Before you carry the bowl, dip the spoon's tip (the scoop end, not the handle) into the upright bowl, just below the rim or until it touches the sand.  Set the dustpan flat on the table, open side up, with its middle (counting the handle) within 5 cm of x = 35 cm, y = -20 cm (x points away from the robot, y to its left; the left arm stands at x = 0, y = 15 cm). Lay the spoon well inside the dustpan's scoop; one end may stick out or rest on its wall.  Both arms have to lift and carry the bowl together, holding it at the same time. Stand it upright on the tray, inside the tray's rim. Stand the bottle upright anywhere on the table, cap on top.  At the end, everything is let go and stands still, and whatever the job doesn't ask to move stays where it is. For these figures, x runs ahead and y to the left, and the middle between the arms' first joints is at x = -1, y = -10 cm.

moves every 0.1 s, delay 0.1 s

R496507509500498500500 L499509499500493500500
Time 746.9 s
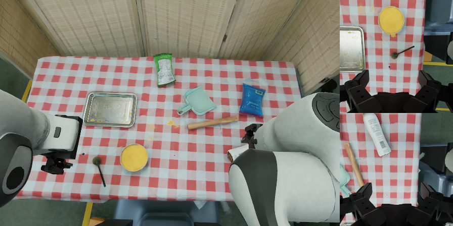C568 R555644274500600498495498400085e553559156 L432641279500600503496503400085e428560158

R491513518500495500500 L499518497500485500500
R483526535500491500492 L499529496500477500490
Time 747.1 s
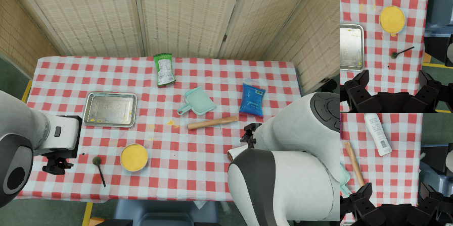C568 R555645274500600498496498400085e553559157 L431642279500600503501503400085e428560158

R478532545500489500492 L499532496500472500490
R476535551500488500489 L498533497500471500487
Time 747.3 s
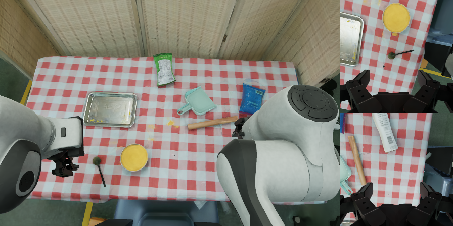C568 R550651283500600498505498400079e554555168 L431650278500600503523503403079e430560159

R477535550500488500495 L499532497500471499495
R477533550501488501491 L499530497500471499491
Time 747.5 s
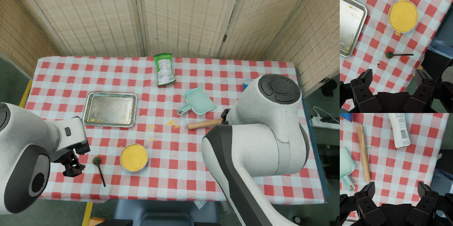C568 R545659293500600498514498401073e554552182 L430656277500600502544502410071e433560160

R477534549501488500495 L499530497500471500495
R477535550500488500489 L499529497500471500490
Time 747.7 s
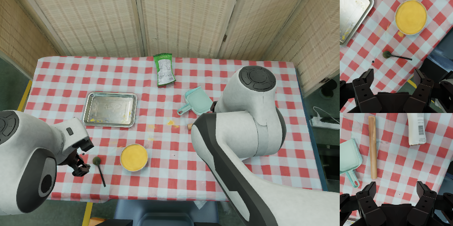C568 R540666303500600499523499403069e553552196 L430662276500600502563502422067e435559162

R477535550500487500495 L499529496500471500494
R477534551500487500491 L499529497500471500490
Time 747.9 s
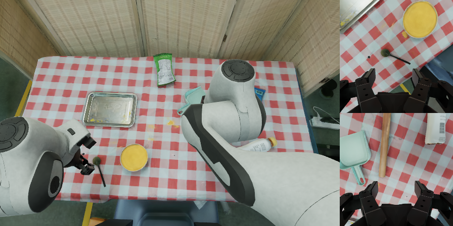C568 R535674313500600499532499405062e551554209 L430669275499600502579502438062e438558165

R477534550500488500495 L499529497500471500495
R477533548500489500489 L499530497500471500491
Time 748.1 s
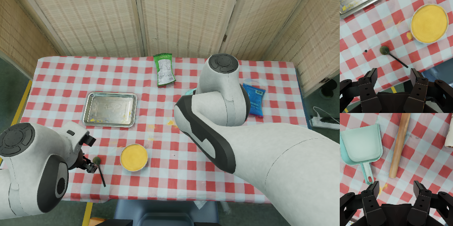C568 R531679320500600500539500408060e550557219 L429673274499600502588501452058e439557167

R479533548500489500495 L498530497500471500495
R485524536500491500494 L499530497500472500489
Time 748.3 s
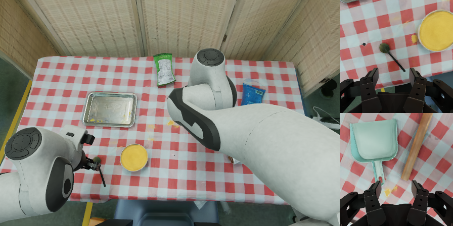C568 R526687330500600500547500412054e548563231 L429679273499600501596501473054e440556172

R489516526500494500500 L499531497500472500494
R496505510 L499532496500471500489
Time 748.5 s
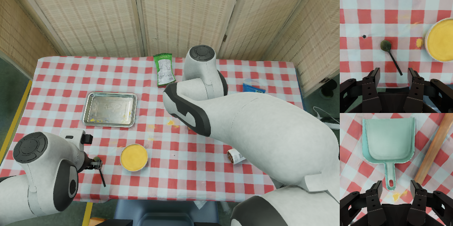C568 R521693339500600500554500416049e546569240 L428687272499600501600501500046e441554179

R499501503 L498534496500471500494
L499528497500477500492
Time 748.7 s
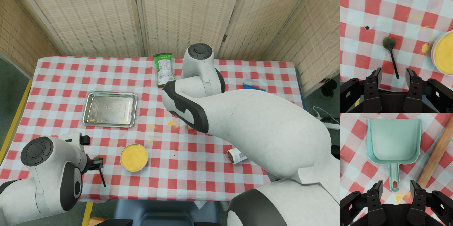C568 R521694341500600500555500417048e546571242 L428693271499600500598501522040e441553186

L499522498500484500500
L500510500500492500500
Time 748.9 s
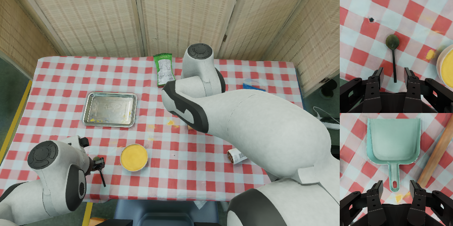C568 R521694341500600500555500417048e546571242 L427699270499600500593501537035e440552193

L501503500
hold
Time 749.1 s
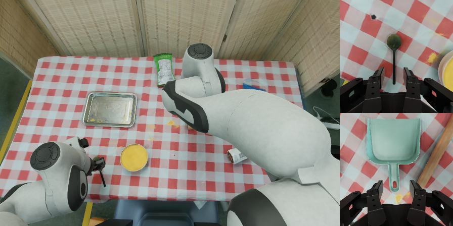C568 R521694341500600500555500417048e546571242 L427701270499600500591501541034e439552196

hold
hold
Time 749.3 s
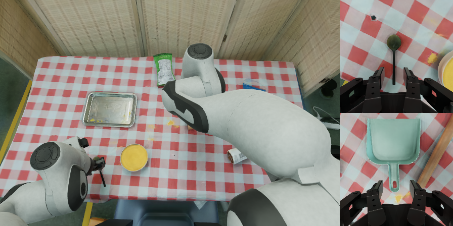C568 R521694341500600500555500417048e546571242 L427701270499600500591501541034e439552196

hold
R500509501 L500509501500500500495
R500518503 L499518501500500500495
R499532506501499500500 L498532502500500500489
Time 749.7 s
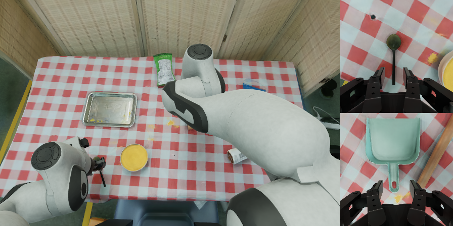C568 R521696340500600499555499417048e546571243 L428702270499600500591501541031e438552199

R500540508 L497537504500500500493
R500534506 L498529505501500499493
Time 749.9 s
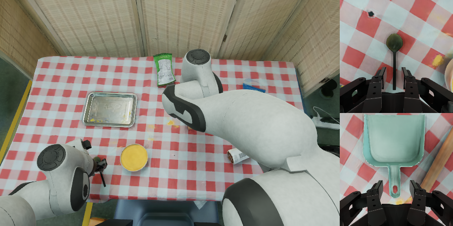C568 R521703341500600500556500417048e545575246 L427709270499600500591501541025e433553209

R501525504 L498519504e469510533
R500513502 L500511501
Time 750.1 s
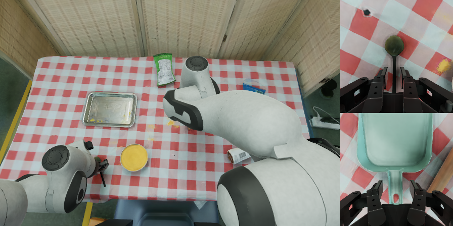C568 R521711342500600500556500417048e545578250 L427714271500600500591500541021e426555218

R500512501 L501506501
R500508502500499500460 L502503501500501500480
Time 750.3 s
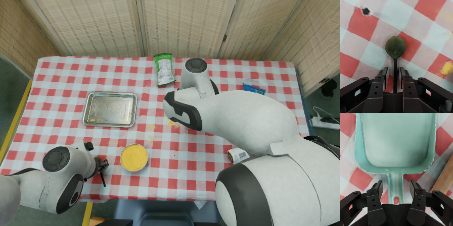C568 R521713342500600500556500417048e545580251 L426716271500600500591500541020e423556221

R500503502500499500460 L500502500500500500480
R500498502500500500460 L500500500500500500482
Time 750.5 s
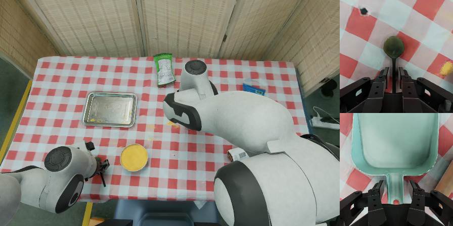C568 R521715342500600500556500417039e545581252 L427717271499600500591500541013e423557222

R500499500500500500466 L500501500500500500491
R500500500500500500474 L500501500500500500494
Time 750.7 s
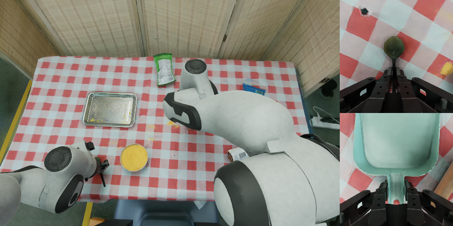C568 R521715342500600500556500417026e545581252 L427717271499600500591500541006e423557222

R500500500500500500474 L500501500500500500494
R500489500500500500474 L500490500500500500494
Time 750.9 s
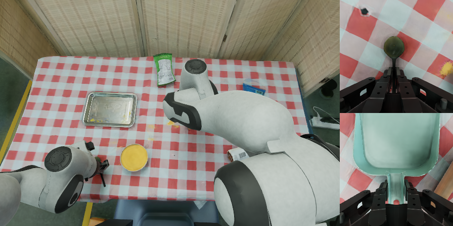C568 R521715342500600500556500417026e545581252 L427717271499600501591501541006e423556222

R500478500 L500478500
R500459499 L499458498e557485432
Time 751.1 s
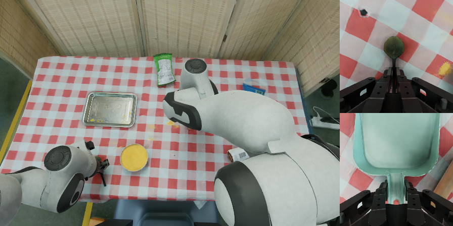C568 R521712343500600500556500417026e545580251 L427715272500600501591500541006e425556219

R500449498 L501445496e563490410
R500458498 L504447497e552497414
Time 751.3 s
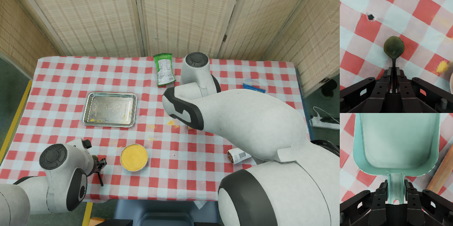C568 R521703343500600500556500417026e545576247 L426709271498600500591502541006e433554209

R500472498 L506456498e536503429
R500493499 L502483497
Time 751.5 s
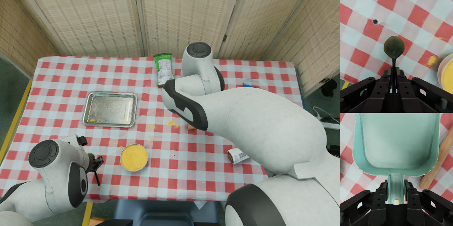C568 R521694343500600500556500417026e546572243 L427697271499600501591501541006e443553194

L497501499
L498503501
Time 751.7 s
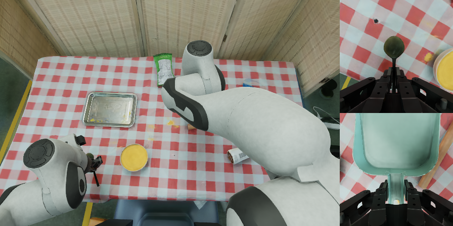C568 R521693343500600500556500417026e546571243 L427695271499600500591501541006e446554188

hold
hold
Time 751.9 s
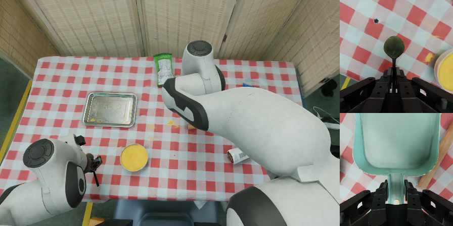C568 R521693343500600500556500417026e546571243 L427696271499600500591500541006e445553189

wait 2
R497500488 L511499501500505500494
R494500475500502500490 L522499502500509500494
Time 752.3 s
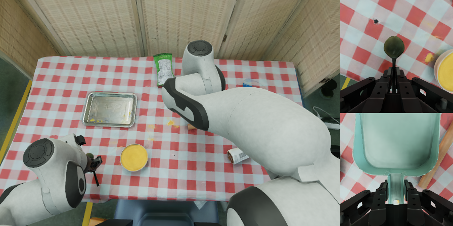C568 R521693342500600500556500417026e546571242 L427695271499600500592500540006e445553189

R489499453501504500490 L536499504500513500494
R486498441501504500490 L540499506500515499494
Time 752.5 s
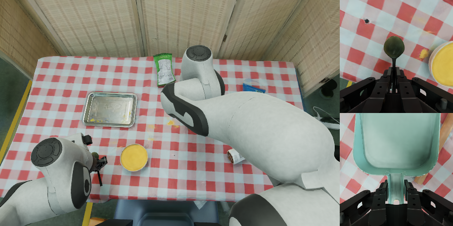C568 R520694338500600499556499417026e546569241 L431695271499600501594501534006e445553188

R485499433501504500490 L544500507500516499494
R485499435501505500490 L543500507500516499494
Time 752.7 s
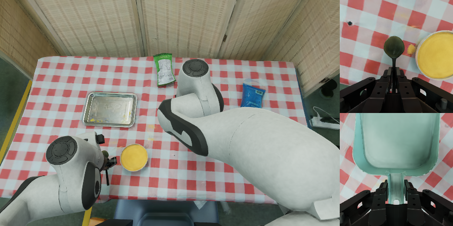C568 R517693326500600499553499415026e546564233 L439695272499600501597501523006e445553188

R486499436501505500490 L542500506500517500494
R485499436501504500490 L542499507500517500494
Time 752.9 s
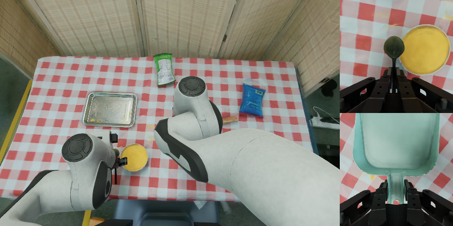C568 R513693309500600499550499413026e545559222 L451695274499600501600501507006e445553190

R486500437501504500490 L534500506500513500494
R486502437501505500490 L526501505499509499494
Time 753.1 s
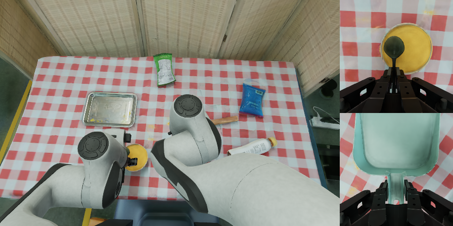C568 R510693295500600499547499412026e546556213 L459694276499600501600501495006e445553192

R489518452501504500490 L510501502500504500494
R492534467 L503500501
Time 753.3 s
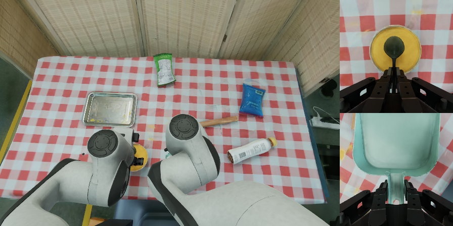C568 R508695283500600500544499410026e545554207 L463695276500600501599500490006e444553194

R497545489
R500545500
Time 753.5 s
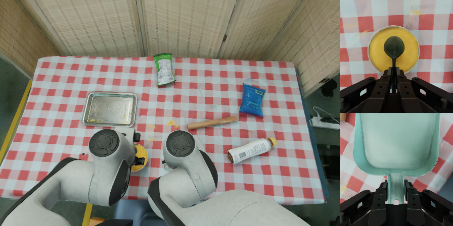C568 R507700277500600500544500410026e545554207 L464695276500600501599500490006e444553194

R500530505
R500518503
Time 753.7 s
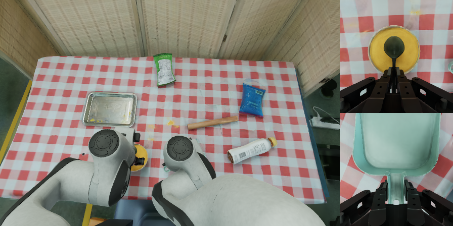C568 R507710276500600500544500410026e542557217 L463694276499600501599501490006e444553194

R499505502501501500520
R499501501500501500520
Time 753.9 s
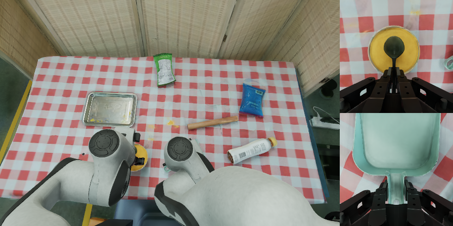C568 R507714277500600500543500410026e541559222 L463694276499600501599501489006e444553194

R500500501500500500520
R500500501500500500512
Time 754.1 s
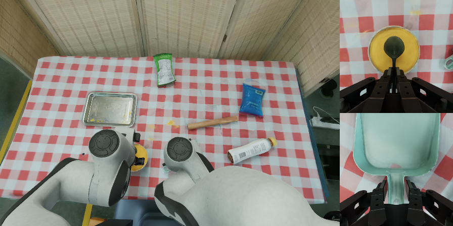C568 R507714277500600500543500410034e541559222 L463694276499600501599501490006e444553194

hold
hold
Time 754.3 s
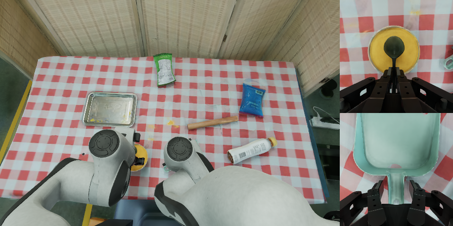C568 R507714277500600500543500410046e541559222 L463694276499600501599501490006e444553194

hold
R500489500 L500502499493500500494
R500478500 L500503498487500501494
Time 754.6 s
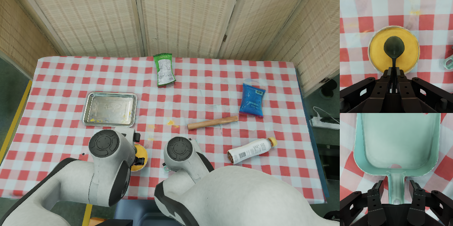C568 R507714277500600500543500410046e541559222 L463695276499600500599501490006e444553195

R502456499 L500504499479500502494
R504444498 L500505499475500503494
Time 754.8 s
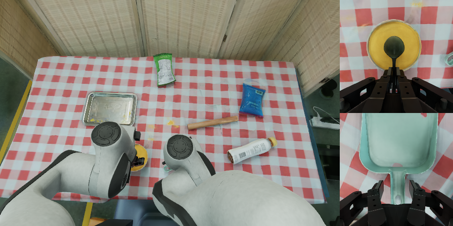C568 R506708278500600500543500409046e543557216 L463695275499599488599500490006e442553200

R524451501498500503504 L500505497472500504494
R543467505497501505500 L500505500473500504494
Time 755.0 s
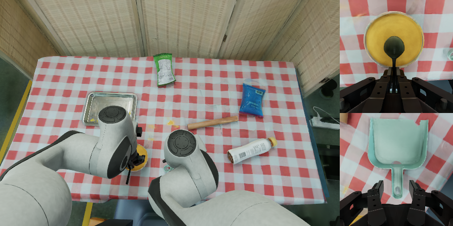C568 R508696278499600500543500409046e546553204 L463697274497595469599500490006e437554213

R561491510497502507508 L500506500481500503494
R560500510497501508505 L499508501488500502494
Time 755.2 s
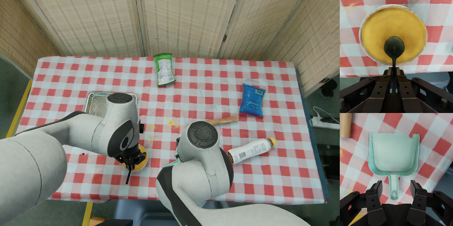C568 R519691280495600498541500409051e549552198 L463698273495588452599500490006e431558226

R557503509497501508509 L499509499495501502494
R558502510497501508505 L499510501
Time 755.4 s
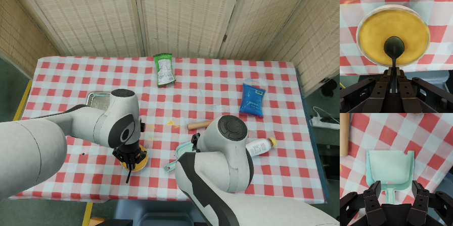C568 R528691282491600496540500408055e551552198 L463699273495585448600500490006e428560231

R558501512497501508509 L499507502
R557502511497501508505 L498503501
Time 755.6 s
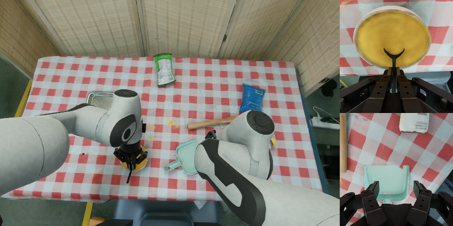C568 R544692285484599494539500408060e554552201 L463701273494584446599501489006e427562234

R558502512497502508510 L499488501
R558502511496502508505 L499476501
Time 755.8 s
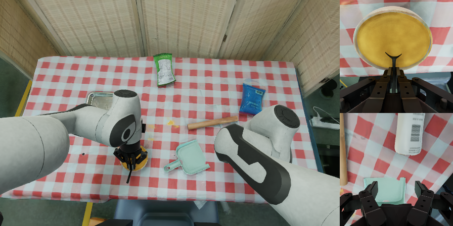C568 R557692287479597492537501407066e557553205 L463701273494584446599501489006e428562234

R558501512496501508509 L511467502503501499494
R557501513497501508505 L523469504506503498494
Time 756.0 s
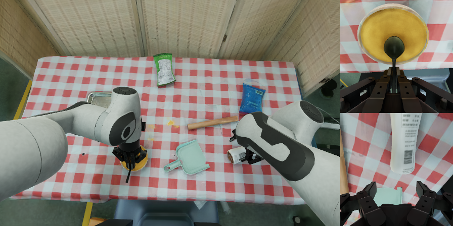C568 R569693289473596490535500406071e560554211 L464696274494585447599501489006e430559230

R555501512497501508508 L545488506511505497494
R553502511497501508500 L557504509514506496494
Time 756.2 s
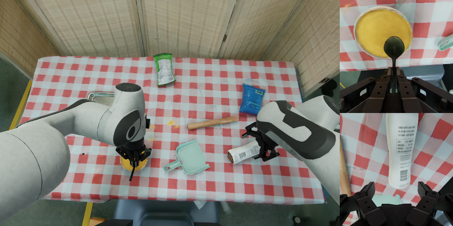C568 R581693292468594488534500406076e563557217 L471690275493588453599500486006e433557224

R539501509498501506505 L564514511515506496494
R526500507499500504500 L560513512515506496494
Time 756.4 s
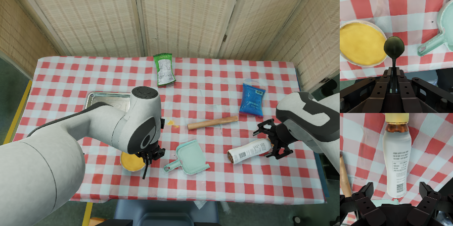C568 R590693293464592487533499406080e566559223 L481690277494592461598499482006e436557223

R508499503 L560510515515506496494
R502499502 L560510513515506496494
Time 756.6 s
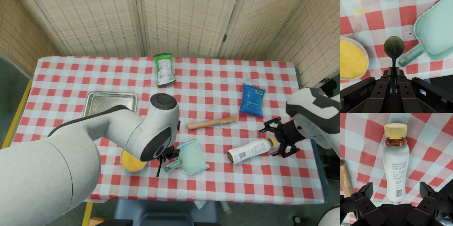C568 R597694295461591486533500406081e568562227 L497693280496597475597498476006e438559227

L559511513515506497494
L557511514515505497494e523515520
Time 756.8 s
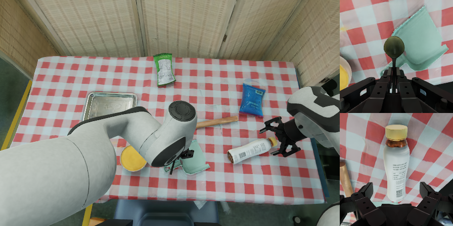C568 R597694296461591486533500406081e568562227 L510695282498599486596498471006e440561231

L542508512511504498494e521512514
L529506508507503499494
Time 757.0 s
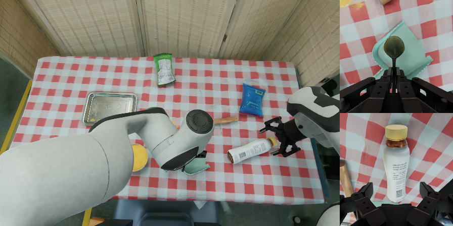C568 R597694296461591486533500406081e568562227 L519696284499600494595499468006e443563234

L509504507503501500494
L501504505
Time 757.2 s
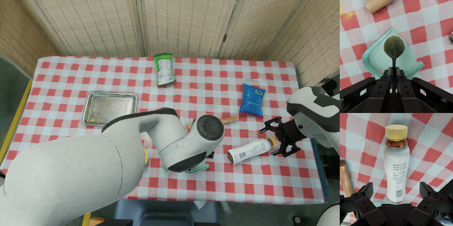C568 R597694296461591486533500406081e568562227 L526697286500600500594500466006e447565235

L498502502
L500501502
